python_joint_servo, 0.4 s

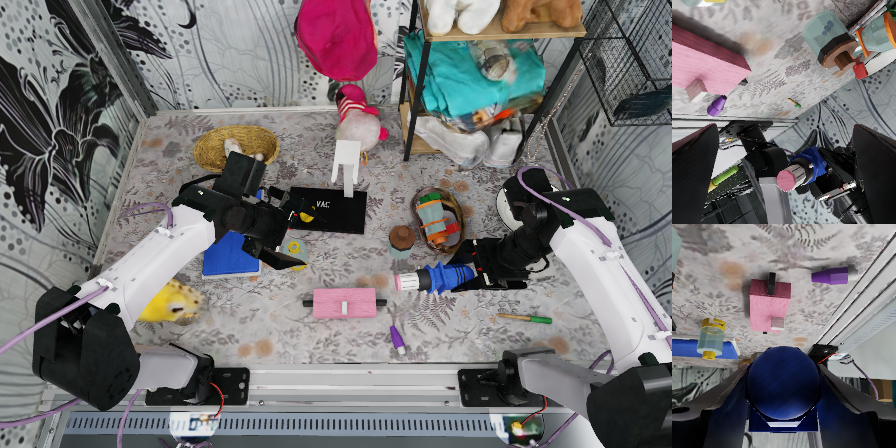R joints 6 68 60 -80 -21 89, 166 -192 164, -1 36 -93, -99 -13 -4, 42. L joints -24 80 60 -43 24 -86, 253 88 156, 23 -52 -82, 78 -41 48, 90. Camera -117 6 852, 50 3 -86, 1 -100 -3
right.servo_j([0.112, 1.190, 1.051, -1.401, -0.374, 1.556])
right.gripper.move(0.042)
left.servo_j([-0.411, 1.390, 1.050, -0.757, 0.426, -1.502])
left.gripper.move(0.090)

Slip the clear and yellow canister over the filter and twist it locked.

right.servo_j([0.107, 1.194, 1.052, -1.402, -0.349, 1.551])
right.gripper.move(0.000)
left.servo_j([-0.283, 1.717, 1.342, -1.184, 0.300, -1.655])
